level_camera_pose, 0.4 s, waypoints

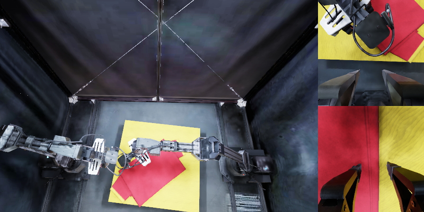R -86 1031 194, -7 100 -7, -58 1 81, 41. L -228 900 159, 32 94 6, -9 9 -99, 39. Camera 1137, 2 90 44, 100 -2 0
R478758299493600493442501581041 L443725290532594506491509401039

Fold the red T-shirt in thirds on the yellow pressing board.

R477753299491599493441500580041 L441721294542591500500500400040
